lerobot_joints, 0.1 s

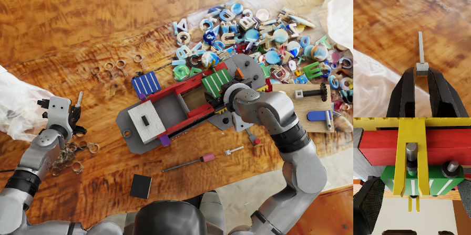R joints -103 -60 65 18 -62 -71 21, 370 -105 105, 50 27 -82, -47 88 0, 73. L joints -95 103 -110 -8 -100 13 -1, 328 283 14, 74 -12 -66, -16 -99 -1, 11. Camera 117 -2 846, 23 1 -97, 4 -100 0
{"right_j1.pos": -103.3, "right_j2.pos": -60.3, "right_j3.pos": 65.4, "right_j4.pos": 18.4, "right_j5.pos": -61.9, "right_j6.pos": -70.7, "right_j7.pos": 21.5, "right_grip.pos": 88, "left_j1.pos": -94.9, "left_j2.pos": 103.2, "left_j3.pos": -110.5, "left_j4.pos": -8.3, "left_j5.pos": -99.7, "left_j6.pos": 13.3, "left_j7.pos": -1.3, "left_grip.pos": 14}

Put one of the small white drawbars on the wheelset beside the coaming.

{"right_j1.pos": -105.5, "right_j2.pos": -61.4, "right_j3.pos": 65.0, "right_j4.pos": 19.1, "right_j5.pos": -60.0, "right_j6.pos": -73.6, "right_j7.pos": 21.5, "right_grip.pos": 90, "left_j1.pos": -94.9, "left_j2.pos": 103.2, "left_j3.pos": -110.5, "left_j4.pos": -8.3, "left_j5.pos": -99.7, "left_j6.pos": 13.3, "left_j7.pos": -1.3, "left_grip.pos": 0}
